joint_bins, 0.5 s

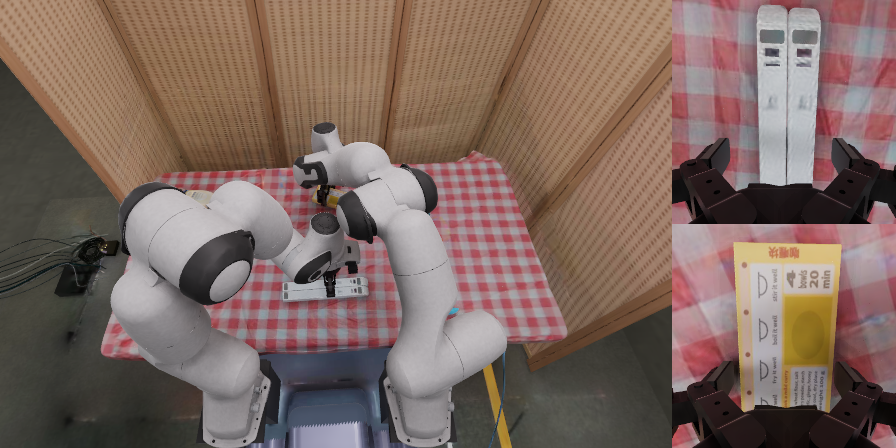R joints 23 51 -3 -85 3 134 85, 661 2 17, -2 -2 -100, -94 35 1, 85. L joints -22 4 -19 -159 5 163 -5, 291 -7 67, 2 -1 -100, -100 -8 -1, 85. Camera -191 -29 1116, 55 0 -84, 0 -100 0

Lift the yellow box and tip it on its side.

127 125 129 122 129 132 127 255 126 123 129 129 123 122 132 255
